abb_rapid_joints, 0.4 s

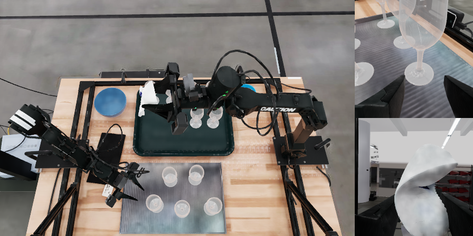R joints -1 101 104 13 -10 1, -12 85 537, -14 96 26, 99 13 3, 40. L joints -30 87 11 51 0 0, -173 166 83, -46 -77 -44, -86 51 0, 39. Camera -302 4 1047, 42 1 -91, -1 -100 -1
T_ROB_R: MoveAbsJ [-1.0,101.4,104.4,12.8,-9.7,1.0], vmax, fine, tool0;
T_ROB_R: g_MoveTo 39.6;
T_ROB_L: MoveAbsJ [-29.9,87.0,11.5,50.6,0.0,0.3], vmax, fine, tool0;
T_ROB_L: g_MoveTo 39.0;

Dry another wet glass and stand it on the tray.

T_ROB_R: MoveAbsJ [-1.0,100.2,101.4,14.7,-9.6,1.1], vmax, fine, tool0;
T_ROB_R: g_MoveTo 35.1;
T_ROB_L: MoveAbsJ [-30.0,87.0,11.4,50.6,-0.2,0.3], vmax, fine, tool0;
T_ROB_L: g_MoveTo 39.8;
